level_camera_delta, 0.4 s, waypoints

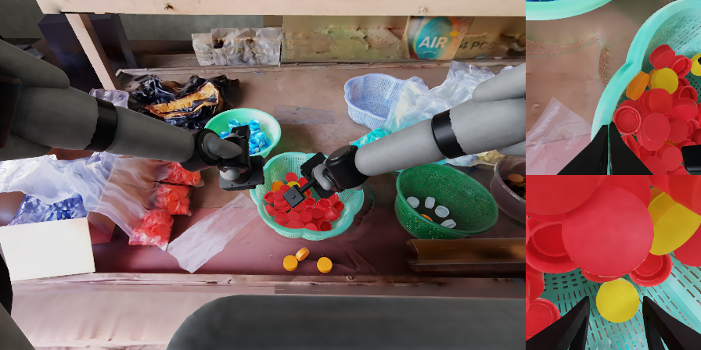R 151 528 481, 6 86 51, -59 -38 71, 42. L -21 478 440, 32 83 45, 95 -30 -12, 1. Base. Camera 564, 0 72 69, 100 0 0

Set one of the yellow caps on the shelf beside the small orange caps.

R502509507500500500501 L500500500500500500499 B500500500
